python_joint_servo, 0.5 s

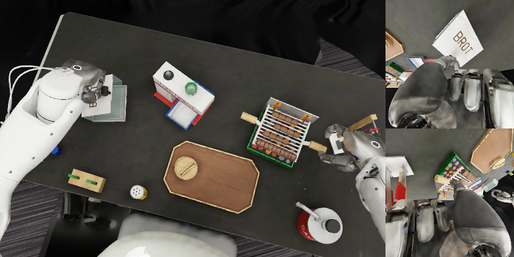R joints 101 -58 -36 85 -73 5 -6, 539 -254 138, 4 34 -94, -99 11 0, 42, tips -45 -76 202, -41 -125 201, -17 -80 100, 3 -81 93, 21 -87 83. L joints 21 -52 69 89 -124 41 -16, 493 398 125, 0 0 -100, 94 33 0, 0, tips -27 99 189, -28 104 190, -12 80 100, 7 81 93, 26 87 83. Camera 251 30 972, 25 9 -96, 33 -95 0
right.servo_j([1.771, -1.007, -0.629, 1.475, -1.274, 0.080, -0.103])
right.gripper.move(0.042)
right.move_thumb(-0.045, -0.076, 0.202)
right.move_index(-0.041, -0.125, 0.201)
right.move_middle(-0.017, -0.080, 0.100)
right.move_ring(0.003, -0.081, 0.093)
right.move_little(0.021, -0.087, 0.083)
left.servo_j([0.368, -0.909, 1.213, 1.554, -2.161, 0.724, -0.272])
left.gripper.move(0.000)
left.move_thumb(-0.027, 0.099, 0.189)
left.move_index(-0.028, 0.104, 0.190)
left.move_middle(-0.012, 0.080, 0.100)
left.move_ring(0.007, 0.081, 0.093)
left.move_little(0.026, 0.087, 0.083)

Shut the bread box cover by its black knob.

right.gripper.move(0.044)
right.move_thumb(-0.044, -0.076, 0.201)
left.servo_j([0.406, -0.886, 1.151, 1.550, -2.141, 0.710, -0.323])
left.move_ring(0.008, 0.081, 0.094)
